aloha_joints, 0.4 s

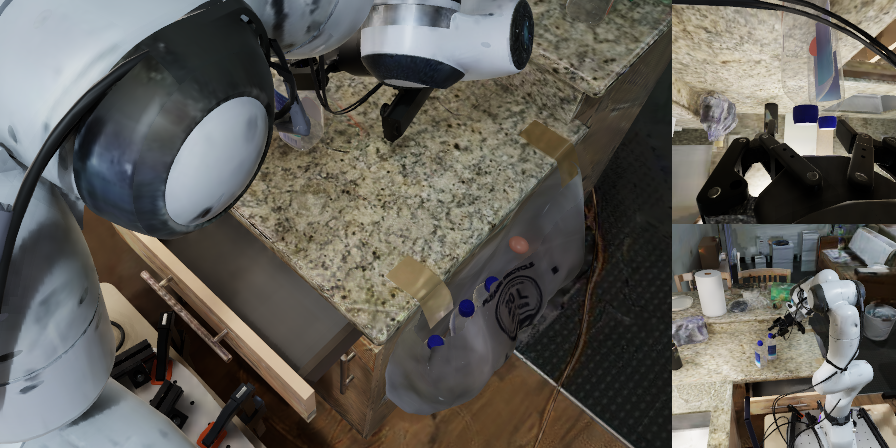R joints 11 12 -5 -124 65 109 -131, 500 259 187, -15 83 -53, -98 -18 0, 75. Camera 63 -240 854, 36 35 -86, 70 -72 0
[0.201, 0.207, -0.090, -2.159, 1.135, 1.903, -2.289, 0.85]

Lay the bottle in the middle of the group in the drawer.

[0.200, 0.244, -0.088, -2.155, 1.149, 1.917, -2.318, 0.19]
